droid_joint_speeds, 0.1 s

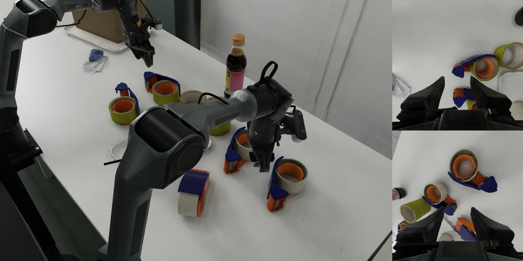R joints 2 110 -88 13 62 37, 422 -248 134, 20 18 -96, -64 -72 -27, 59. L joints 1 119 -102 -3 66 3, 469 296 124, 20 -1 -98, -6 -100 -1, 58. Camera -74 -582 749, 48 54 -69, 75 -66 0

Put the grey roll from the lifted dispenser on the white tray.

[-0.33, 0.12, -0.02, -0.30, 0.05, 1.29, 0.42, 0.00, 0.02, -0.02, 0.00, 0.02, 0.00, 0.42]
